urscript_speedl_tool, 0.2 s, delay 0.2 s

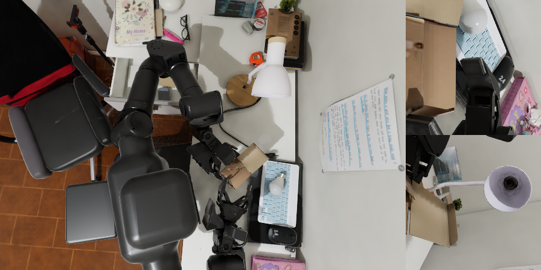R 129 773 -23, 31 -5 95, 94 19 -30, 81. L 110 822 16, 54 60 -59, -74 1 -67, 87. Camera 916, 0 98 19, 100 0 0

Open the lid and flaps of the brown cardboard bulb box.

speedl(in_tool([0.028, -0.024, 0.009, 0.01, 0.01, -0.01]), a=5) # right
rq_move(59) # right
speedl(in_tool([0.000, 0.000, 0.000, 0.00, 0.00, 0.00]), a=5) # left
rq_move(80) # left
